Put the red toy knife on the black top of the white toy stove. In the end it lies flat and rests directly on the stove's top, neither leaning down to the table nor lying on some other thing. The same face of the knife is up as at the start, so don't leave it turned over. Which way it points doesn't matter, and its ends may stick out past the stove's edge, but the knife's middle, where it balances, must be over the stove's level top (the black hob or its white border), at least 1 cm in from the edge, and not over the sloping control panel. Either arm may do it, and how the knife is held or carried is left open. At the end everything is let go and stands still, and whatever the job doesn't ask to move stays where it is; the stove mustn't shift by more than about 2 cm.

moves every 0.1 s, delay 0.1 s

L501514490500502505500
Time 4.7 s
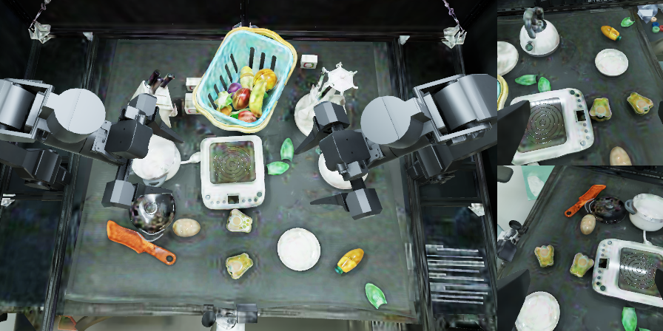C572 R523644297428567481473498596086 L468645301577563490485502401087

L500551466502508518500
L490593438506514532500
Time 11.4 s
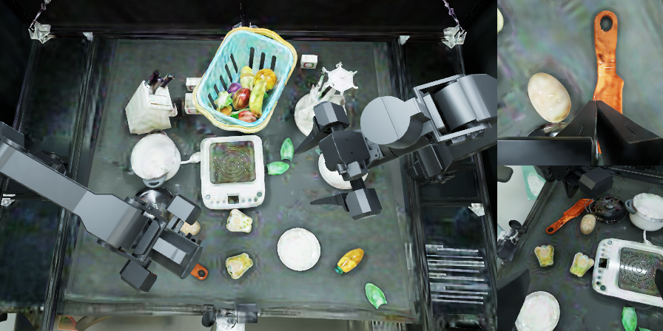C572 R523644297428567481473498596086 L463688272512599495444502417000

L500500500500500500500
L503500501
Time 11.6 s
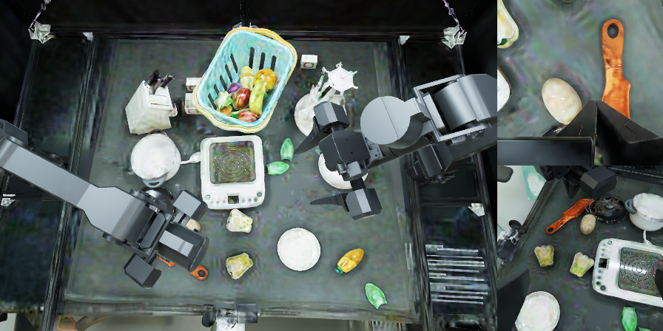C572 R523644297428567481473498596086 L461691270511599495445502417000

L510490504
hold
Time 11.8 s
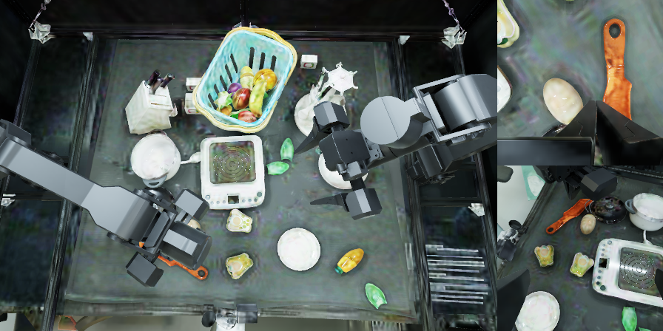C572 R523644297428567481473498596086 L463688272512599495444502417000

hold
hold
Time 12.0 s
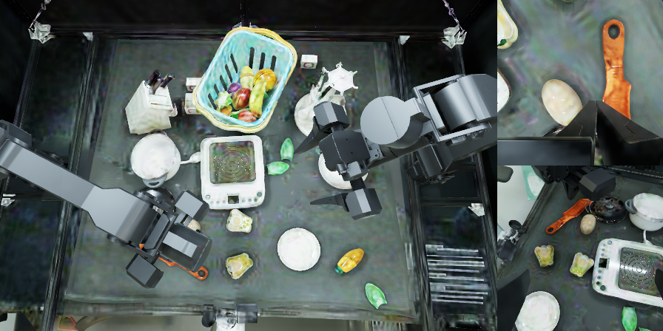C572 R523644297428567481473498596086 L463688272511599495443502418000

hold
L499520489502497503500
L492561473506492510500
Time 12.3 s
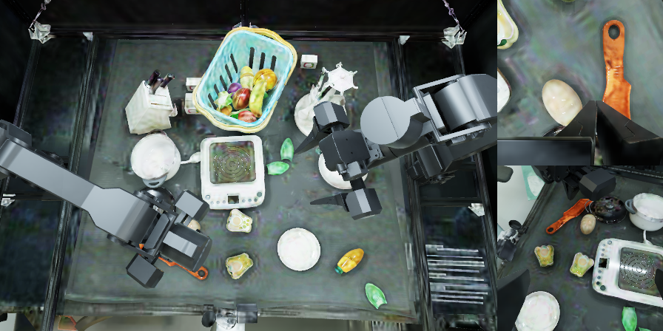C572 R523644297428567481473498596086 L463690271511599495444502417000

L486574471508491513500
L490544485505495507500
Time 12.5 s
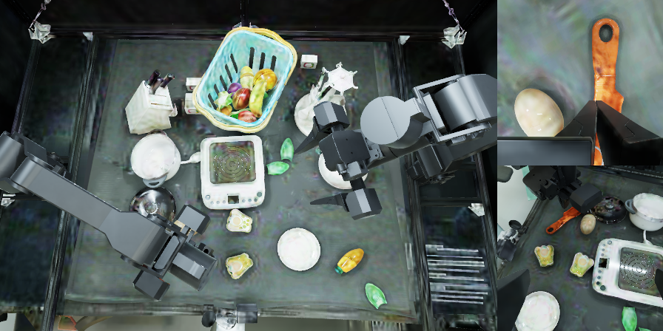C572 R523644297428567481473498596086 L460707264501600501451502413000

L498510498
hold
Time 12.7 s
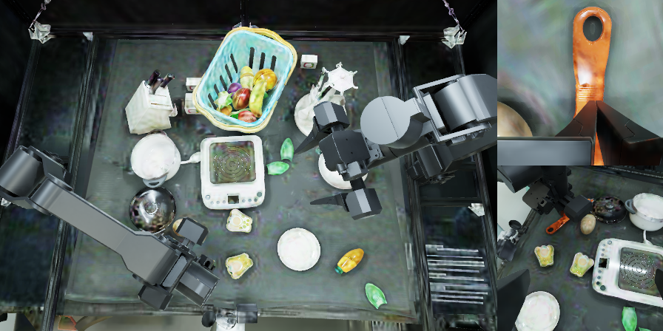C572 R523644297428567481473498596086 L459709263500600503451502413000

hold
hold
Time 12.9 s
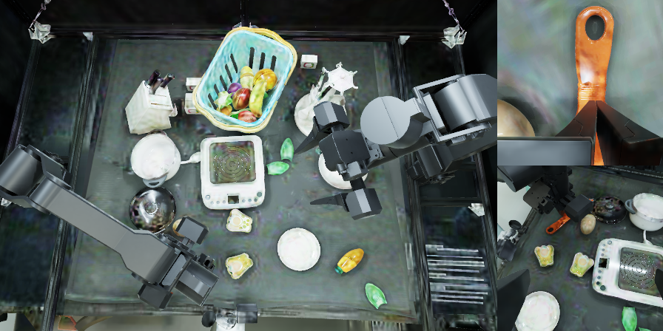C572 R523644297428567481473498596086 L459709263500600503451502413000

hold
L500501500500500501540
L501503499500500500540
L500505500500500500532
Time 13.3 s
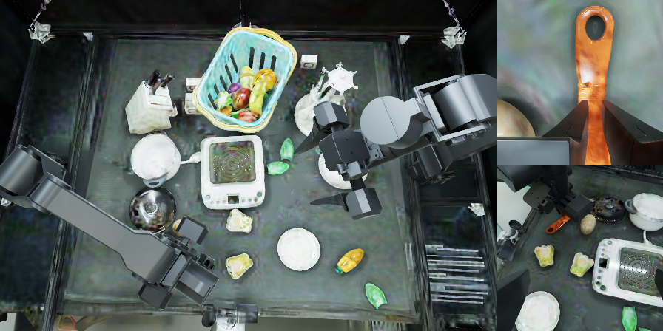C572 R523644297428567481473498596086 L460709263500600503451502413031

L500505500500500500511
L500505500
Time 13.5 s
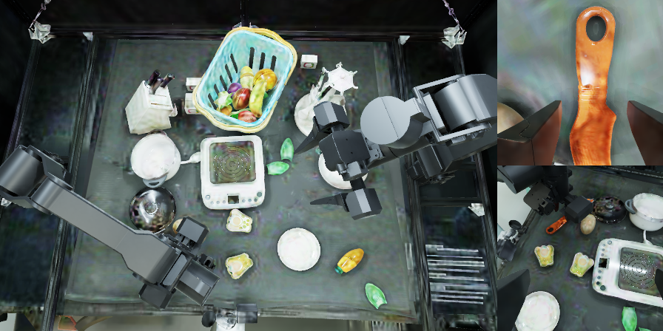C572 R523644297428567481473498596086 L460710263500600503451502413042

L500505499
L500505499
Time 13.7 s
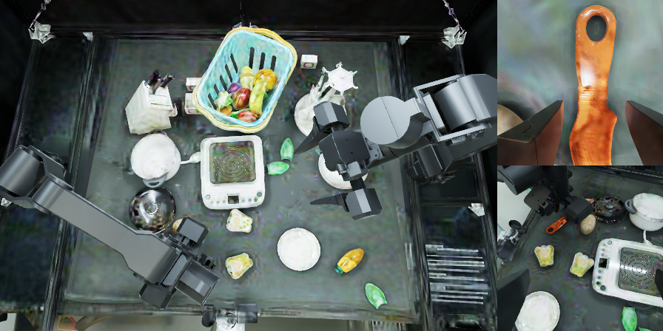C572 R523644297428567481473498596086 L460711263500600503451502413042

L501505500
L501505500
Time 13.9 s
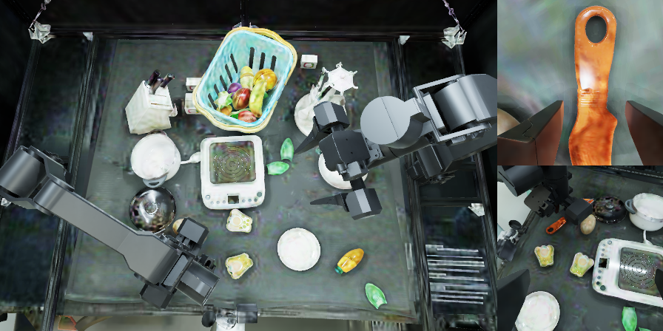C572 R523644297428567481473498596086 L460712263500600503451502413042

L501506500
L500505500
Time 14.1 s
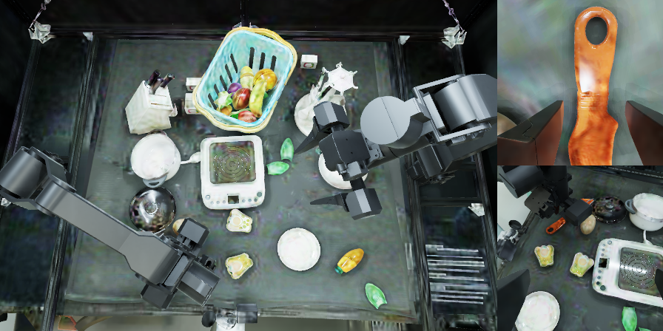C572 R523644297428567481473498596086 L460713263500600503451502413042

L500504500
L500505500
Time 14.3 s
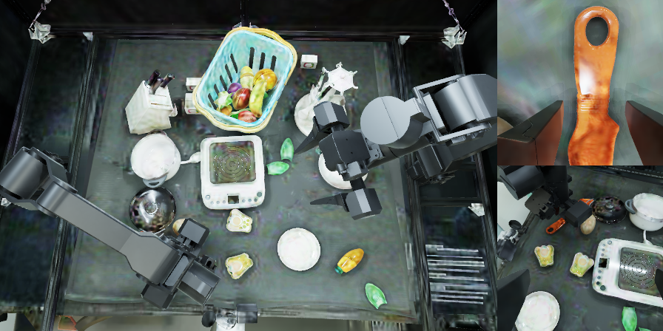C572 R523644297428567481473498596086 L460714263500600503451502413042

L501505500
L501504499
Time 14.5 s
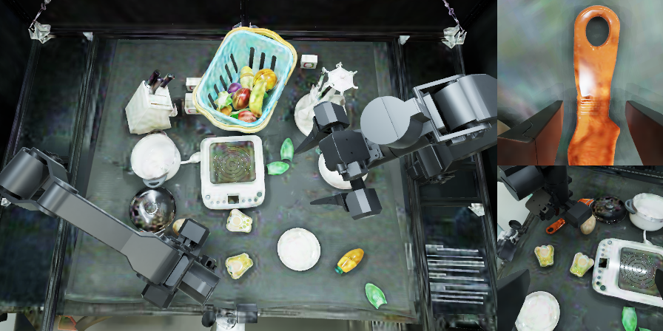C572 R523644297428567481473498596086 L460715263500600503451502413042

L500504500
L500505500
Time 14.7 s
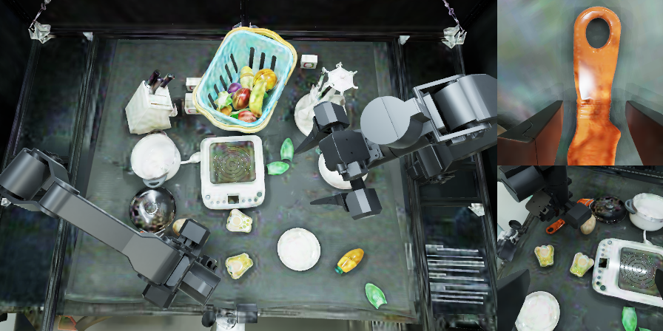C572 R523644297428567481473498596086 L460716263500600503451502413042

L500505500
L500505501
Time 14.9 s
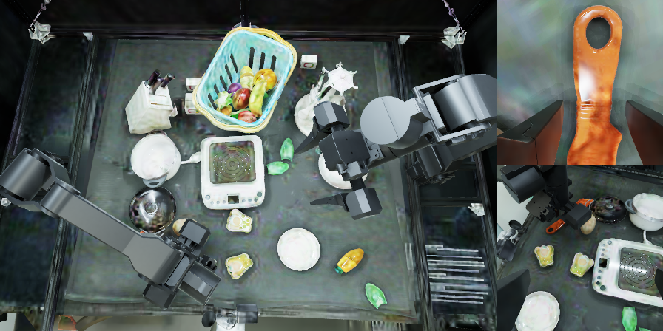C572 R523644297428567481473498596086 L460717263500600503451502413042

L500505501
L500506500
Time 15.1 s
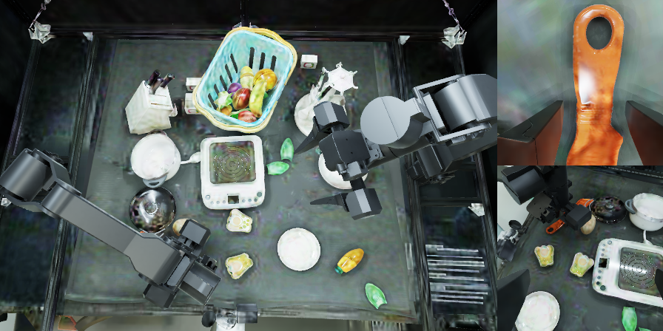C572 R523644297428567481473498596086 L460717263500600503451502413042

L500505500
L500500500
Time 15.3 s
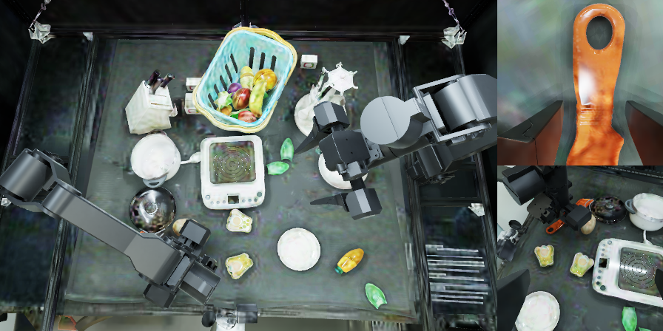C572 R523644297428567481473498596086 L460718263500600502451502413042

hold
L500500500
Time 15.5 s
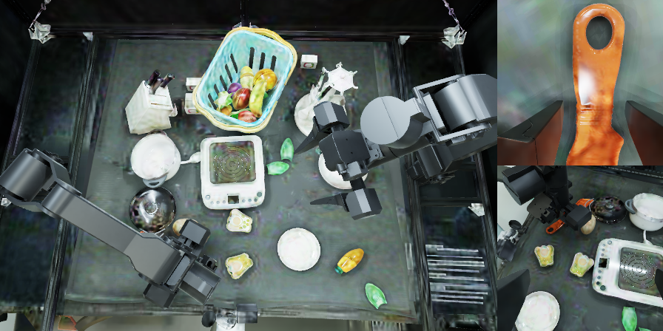C572 R523644297428567481473498596086 L460717263500600503451502413042

hold
hold
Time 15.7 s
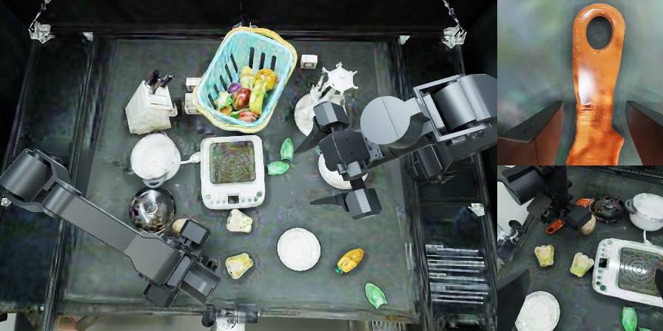C572 R523644297428567481473498596086 L460717263500600503451502413042

L500501501500500500460
L500500500500500500460
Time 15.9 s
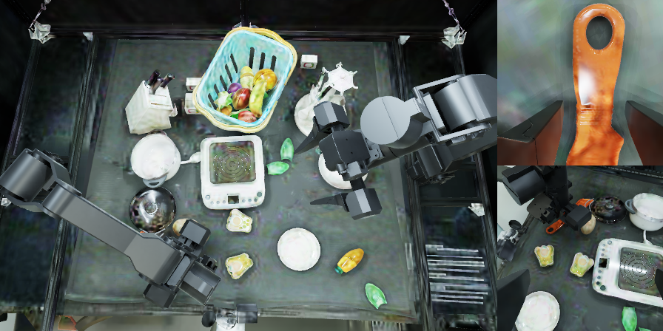C572 R523644297428567481473498596086 L460717263500600502451502413026

L501500501500500500474
L499501499500500500482
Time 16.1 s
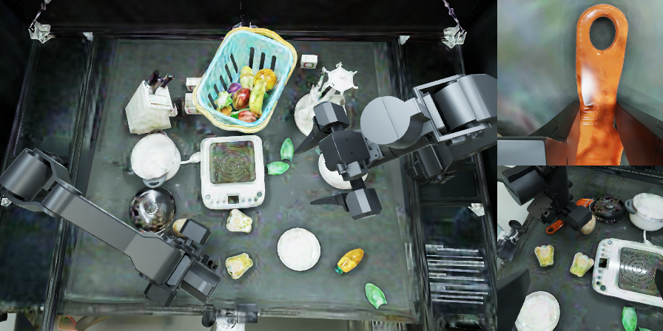C572 R523644297428567481473498596086 L460717264500600503451503413019

L500500499500500500482
L500500500500500500482
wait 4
L500494500
L501486500
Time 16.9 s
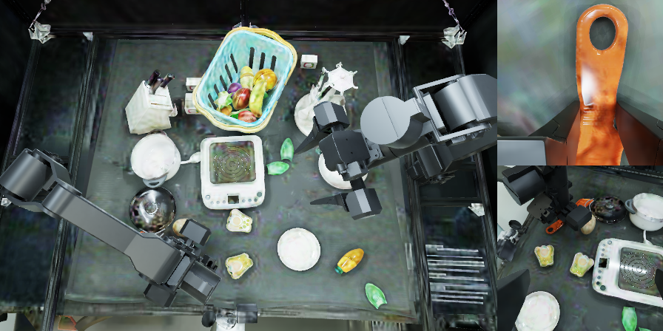C572 R523644297428567481473498596086 L460717263500600503451503413019

L503473499500501500490
L505464499499503500490
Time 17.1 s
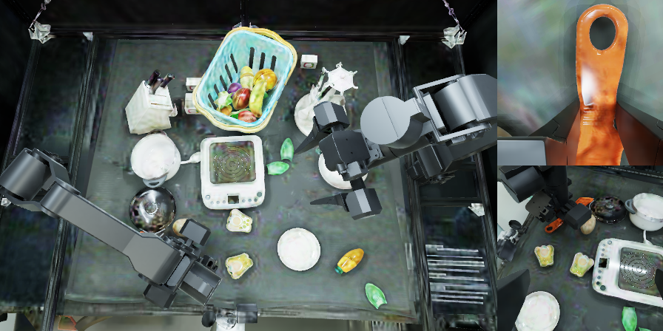C572 R523644297428567481473498596086 L461713263500600503451503413019

L509461501499506500490
L513462502500508499490
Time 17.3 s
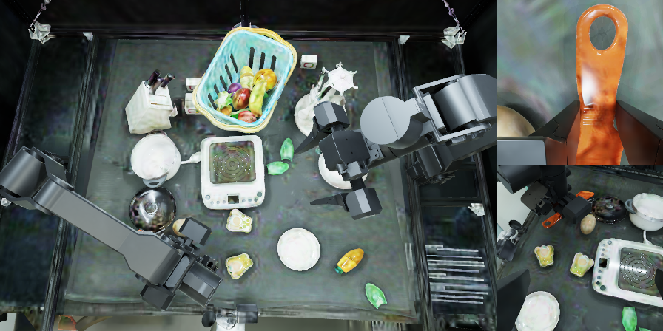C572 R523644297428567481473498596086 L462705263499600502448502415019

L518466504500508500490
L521468505500508500490
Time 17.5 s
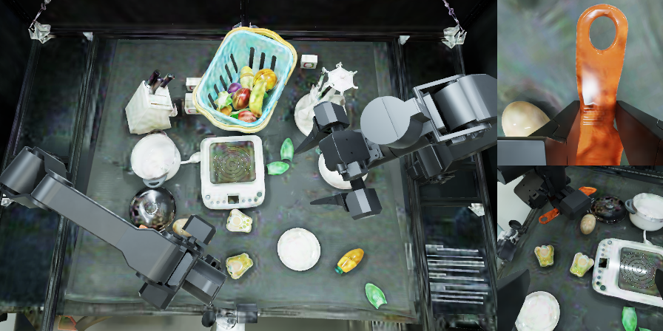C572 R523644297428567481473498596086 L465698264500600503443502418019

L520474505500507500490
L517480505500506500490
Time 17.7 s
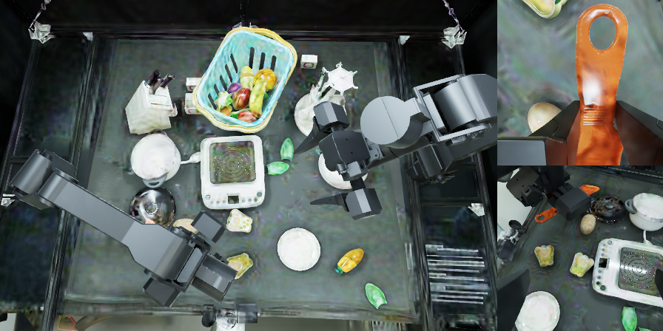C572 R523644297428567481473498596086 L470692265500600502439502421019

L508489502
L503496501
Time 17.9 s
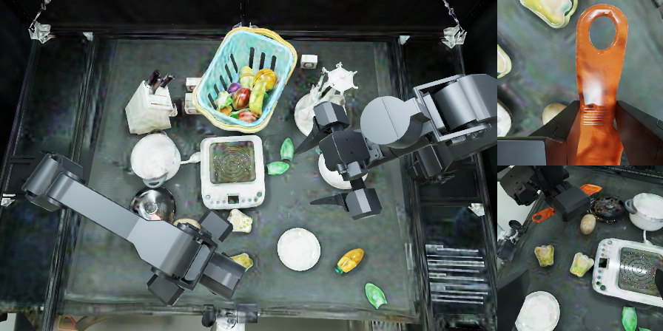C572 R523644297428567481473498596086 L472690266499600502436501423019

hold
hold
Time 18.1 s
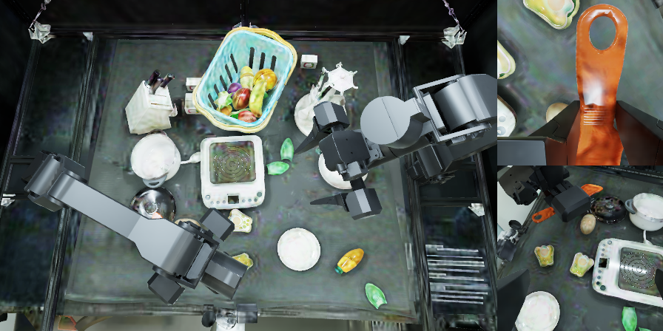C572 R523644297428567481473498596086 L471690266499600503436501423019

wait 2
L503501503
L512505513500503500490
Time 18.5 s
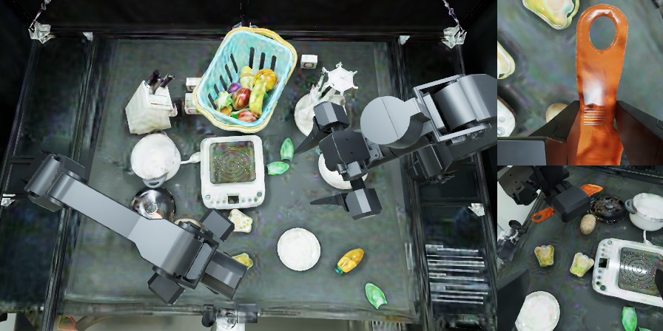C572 R523644297428567481473498596086 L472690266499600503436501423019

L522510526500507500490
L529514539500511499490
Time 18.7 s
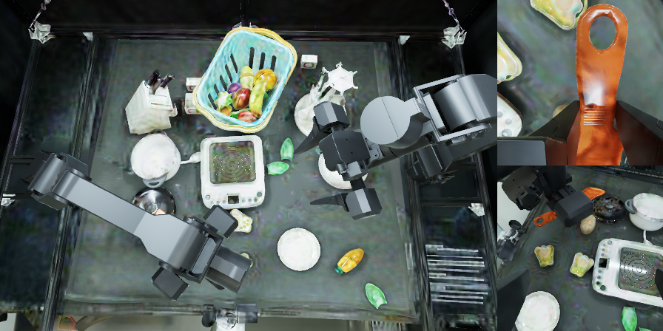C572 R523644297428567481473498596086 L476692271499600502433501426019

L532517548500512499490
L531518553500513500490
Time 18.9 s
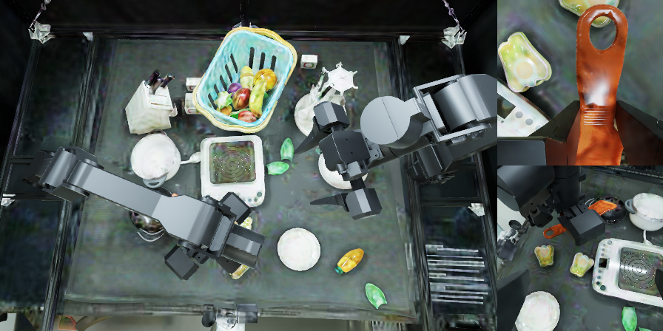C572 R523644297428567481473498596086 L482696280500600502427501432019

L528518554500513500490
L523516550500512500490
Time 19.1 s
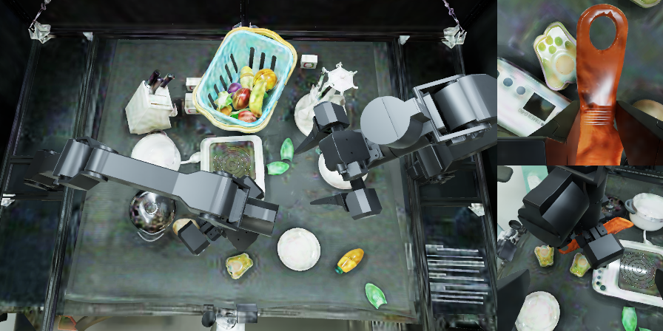C572 R523644297428567481473498596086 L487699292499600501421500438019

L516513541500509500490
L509508525500506500490
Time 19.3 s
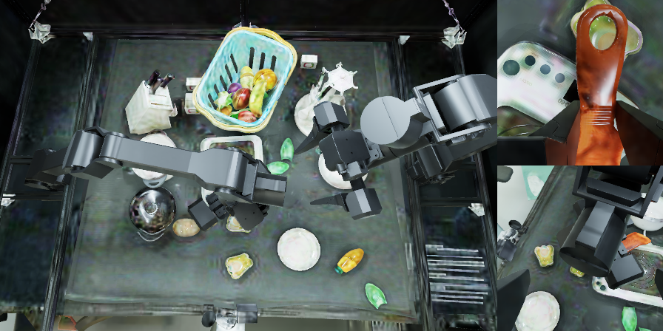C572 R523644297428567481473498596086 L490702301499600501417500444019

L504503510
hold
